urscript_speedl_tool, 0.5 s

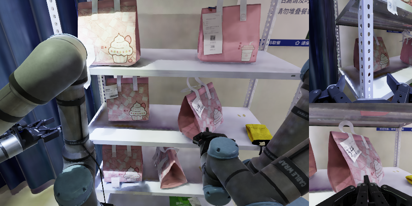R 229 471 639, 16 0 99, 99 0 -16, 0. L -422 450 674, 56 0 83, 83 0 -56, 88. Camera 966, 0 47 89, 100 0 0

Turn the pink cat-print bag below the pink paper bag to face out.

speedl(in_tool([-0.015, 0.014, 0.039, 0.00, 0.00, 0.00]), a=5) # right
rq_move(255) # right
speedl(in_tool([0.000, 0.000, 0.000, 0.00, 0.00, 0.00]), a=5) # left
rq_move(0) # left
